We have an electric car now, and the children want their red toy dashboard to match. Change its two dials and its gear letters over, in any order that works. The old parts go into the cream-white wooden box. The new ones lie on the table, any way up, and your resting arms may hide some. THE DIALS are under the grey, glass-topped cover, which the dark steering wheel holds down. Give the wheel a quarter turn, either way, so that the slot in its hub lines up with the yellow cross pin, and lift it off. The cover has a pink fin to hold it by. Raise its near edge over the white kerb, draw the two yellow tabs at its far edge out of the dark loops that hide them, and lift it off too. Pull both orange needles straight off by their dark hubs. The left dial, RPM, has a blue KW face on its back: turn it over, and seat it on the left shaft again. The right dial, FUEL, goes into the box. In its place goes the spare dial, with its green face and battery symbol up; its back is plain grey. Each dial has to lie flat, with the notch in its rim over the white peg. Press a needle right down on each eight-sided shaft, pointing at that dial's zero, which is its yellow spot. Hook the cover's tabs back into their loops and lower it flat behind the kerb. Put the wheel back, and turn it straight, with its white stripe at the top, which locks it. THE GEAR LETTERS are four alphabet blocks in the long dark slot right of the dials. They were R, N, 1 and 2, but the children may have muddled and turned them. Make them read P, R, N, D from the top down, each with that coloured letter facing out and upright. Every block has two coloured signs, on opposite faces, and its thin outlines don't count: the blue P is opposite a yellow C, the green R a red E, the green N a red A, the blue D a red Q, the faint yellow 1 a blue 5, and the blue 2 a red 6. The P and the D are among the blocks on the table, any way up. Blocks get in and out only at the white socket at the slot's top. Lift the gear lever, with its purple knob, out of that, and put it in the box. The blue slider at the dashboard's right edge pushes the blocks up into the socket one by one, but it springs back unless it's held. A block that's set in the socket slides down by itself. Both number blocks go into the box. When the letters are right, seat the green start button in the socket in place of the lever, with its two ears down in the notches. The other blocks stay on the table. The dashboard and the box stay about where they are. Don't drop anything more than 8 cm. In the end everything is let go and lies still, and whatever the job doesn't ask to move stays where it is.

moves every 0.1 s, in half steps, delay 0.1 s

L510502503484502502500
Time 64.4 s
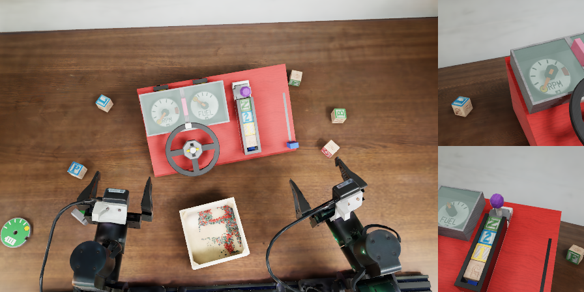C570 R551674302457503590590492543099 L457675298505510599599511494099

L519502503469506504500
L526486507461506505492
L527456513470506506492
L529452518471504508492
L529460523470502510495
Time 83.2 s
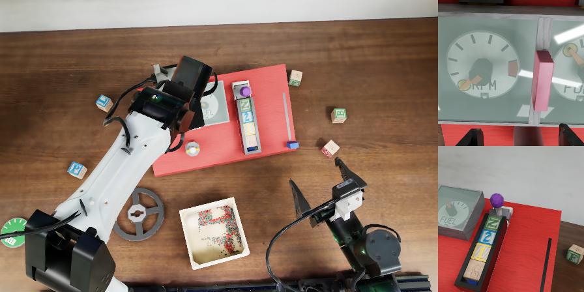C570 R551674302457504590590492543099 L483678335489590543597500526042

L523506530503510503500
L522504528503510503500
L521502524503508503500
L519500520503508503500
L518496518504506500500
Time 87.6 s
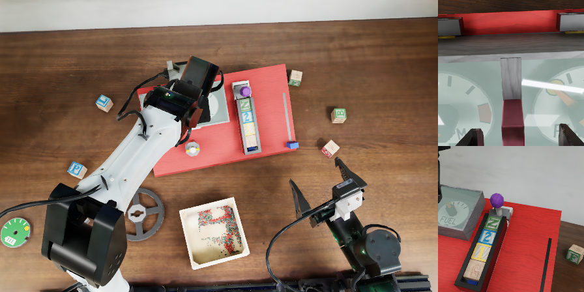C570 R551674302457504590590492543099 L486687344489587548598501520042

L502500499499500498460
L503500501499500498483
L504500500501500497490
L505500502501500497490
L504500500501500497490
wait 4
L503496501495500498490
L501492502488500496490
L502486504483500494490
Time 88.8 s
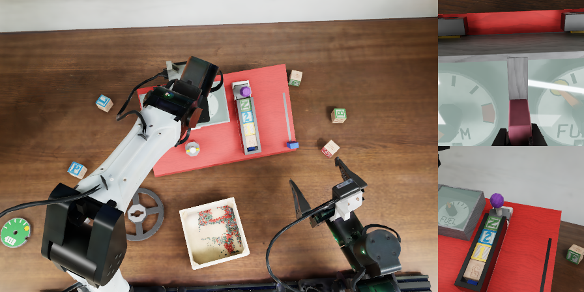C570 R551674302457504590590492543099 L485687344489588547598502520011

L503482507480500493490
L503480507480500493490
L503480507483500494490
L503484507490500496490
L503486512
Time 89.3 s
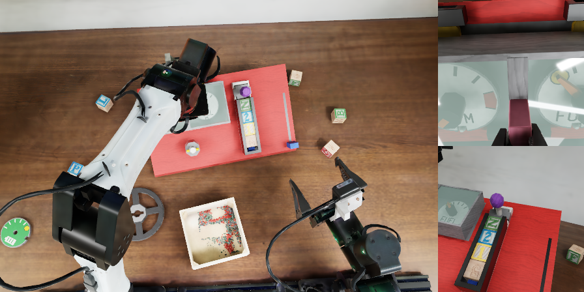C570 R551674302457504590590492543099 L485685343491594533598502520011

L500486511
L500488511
L500488511
L500488511
L500488511
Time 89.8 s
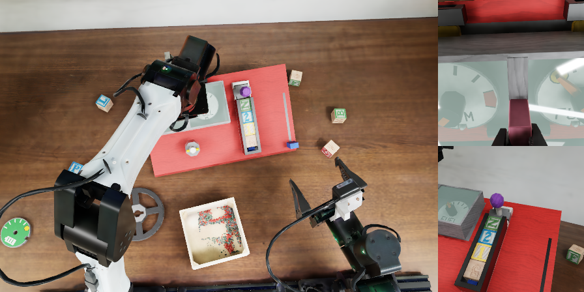C570 R551674302457504590590492543099 L485685343492595531598502520011

L500488511
L499490509
L499492507
L498492505
L498492505
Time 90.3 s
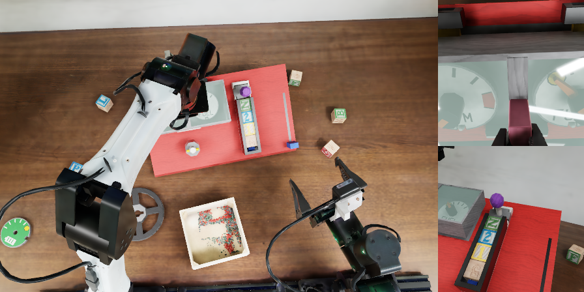C570 R551674302457504590590492543099 L486684344492595530598502520011

L500492504
L500494504
L500494504
L500494504
L499494503
L499494503
L499494503
L499494503
L499494503
L499494503
L499494503
L501496502
L501498497
L500498494
L499502487
L500504483
L500504483
L500504485
L500504485
L500504485
L500502485
L500502485
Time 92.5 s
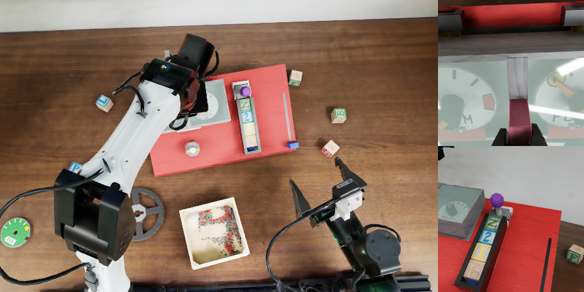C570 R551674302457504590590492543099 L486684344493595531598501520011

L500502485
L500502483
L498502484494500502490
L497502488
L498502490
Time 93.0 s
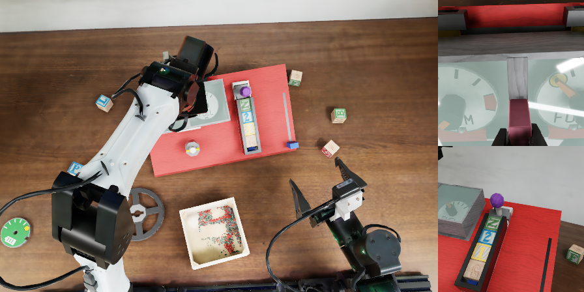C570 R551674302457504590590492543099 L485685343492594532598501521011

L500500494
L500500496
hold
hold
hold
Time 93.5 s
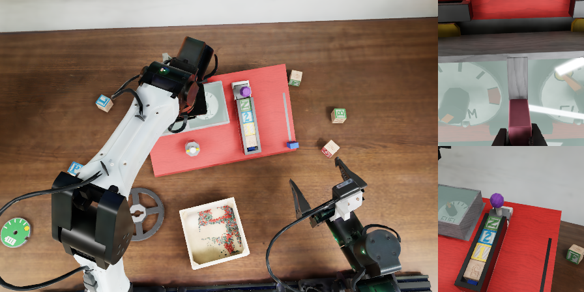C570 R551674302457504590590492543099 L485685342492595531598502521011

hold
R520490507488510498500 L505492496
R541482516474522495500 L509484490499502498490
R558464522469530493500 L511464478504502500490
R566448525472534494500 L512442471511502500490
R569450526472536494500 L513426462512500497490
R568456524472534494500 L512422461510500498490
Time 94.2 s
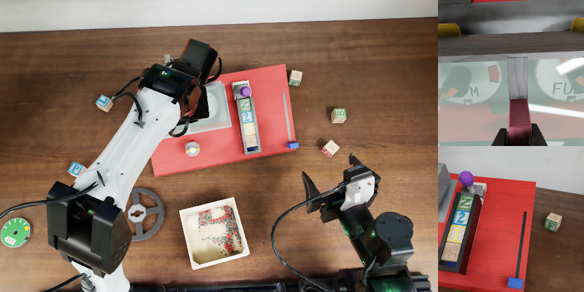C570 R558672304470525592595497532099 L486679338492594532598502519011

R553464519481526497500 L505448474
R553466519483526496500 L519448484505498496490
R557468518477528496500 L533438485507498491490
R551470518481524497500 L535442490509498490490
R557468518483526496500 L551450488505498487490
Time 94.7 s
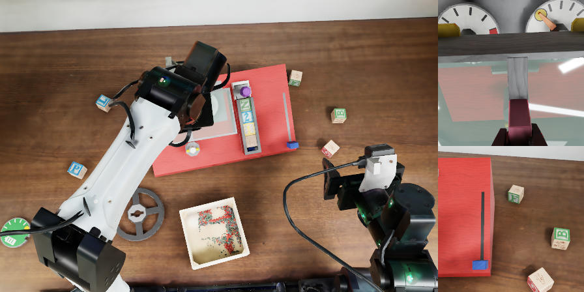C570 R569668308487544589599499515099 L489668329492594533598502518011

R562472516477528496500 L564460483500498485490
R554472515481524495500 L560472488501500487490
R557472518481524495500 L572492490496500484490
R564476513477528496500 L578510485488500486490
R558476515483524496500 L572516490487500488490
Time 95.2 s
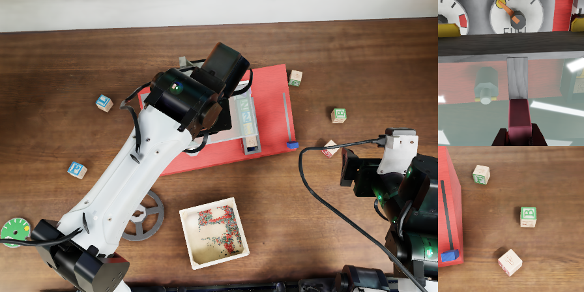C570 R579666310500559580600499500099 L499660324499594535598495517011

R562480514481524497500 L579528487485500489490
R567484510475526497500 L582534484483498490490
R558480511481522497500 L575530487485498491490
R560494510481522497500 L578536484483498490490
R567508505478526498500 L579540481481498490490
